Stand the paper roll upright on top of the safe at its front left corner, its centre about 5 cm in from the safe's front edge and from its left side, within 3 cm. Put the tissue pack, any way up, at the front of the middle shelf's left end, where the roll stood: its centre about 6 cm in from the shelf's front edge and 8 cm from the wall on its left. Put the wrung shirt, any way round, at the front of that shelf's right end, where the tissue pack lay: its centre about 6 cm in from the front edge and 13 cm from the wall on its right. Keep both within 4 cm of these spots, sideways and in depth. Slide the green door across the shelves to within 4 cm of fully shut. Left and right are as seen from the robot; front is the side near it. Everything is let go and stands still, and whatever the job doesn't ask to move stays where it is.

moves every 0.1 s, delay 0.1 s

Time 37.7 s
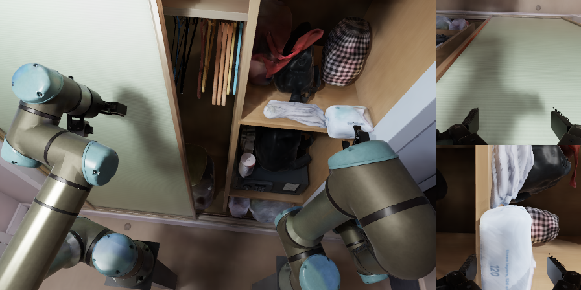C560 R622692380510507599500400507087 L425664374504588547400501507088

R500501504
R501501505502499500500
R500500505
R501501504
R500501504501500500500
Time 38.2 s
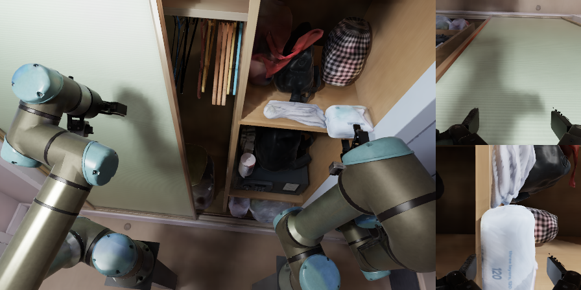C560 R622692382509505599500400505087 L425664374504588547400501507088

R501501503
R500500502
R500500502
R500500503
R500500503501500500500
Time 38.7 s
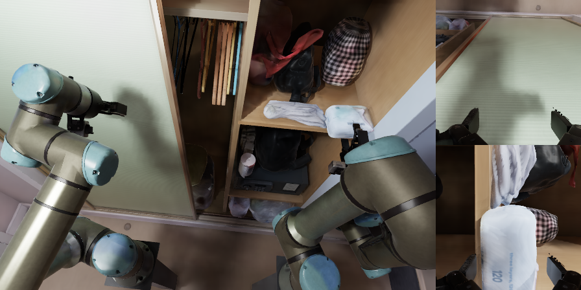C560 R623692383509504600501400504087 L425664374504588547400501507088

R500500503
R501500503
R500500503501500500500
R501501503
R500501503
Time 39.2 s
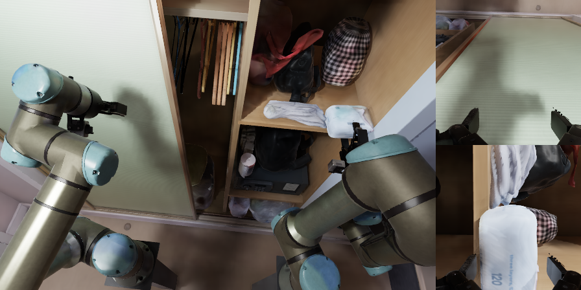C560 R623692385509503600501400503087 L425664374504588547400501507088

R501500503
R500500502501500499460
R500500502501500499460
R500500501500500500460
R500500501500500500460
